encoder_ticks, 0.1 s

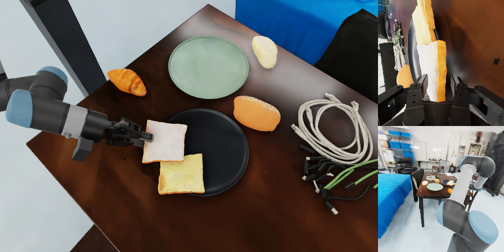R joints -216 -35 82 -158 -35 25, 810 -177 42, 65 54 -53, -41 -34 -85, 37. Camera 1078 -294 652, -30 33 -89, 75 67 0
-413,1648,2987,248,1653,2331,37

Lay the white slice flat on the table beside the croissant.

-399,1662,2970,234,1647,2353,31
